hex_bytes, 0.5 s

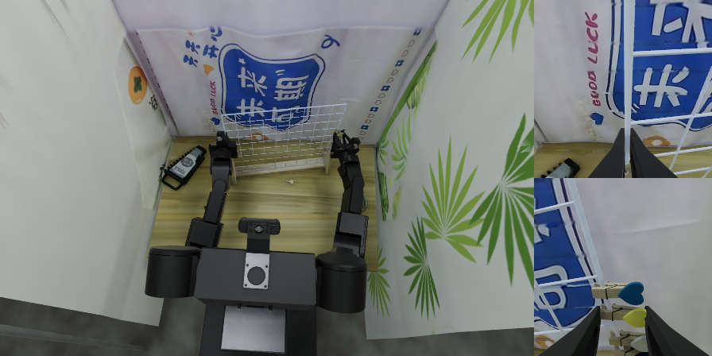R 306 1063 763, -16 -6 99, 97 20 17, 36. L -154 1002 717, 0 14 99, 100 0 0, 4. Camera 1365, 1 88 47, 100 -1 0

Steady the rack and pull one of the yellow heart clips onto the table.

7DA90D7AB7FF7F9800B978008048027FB806804FFF
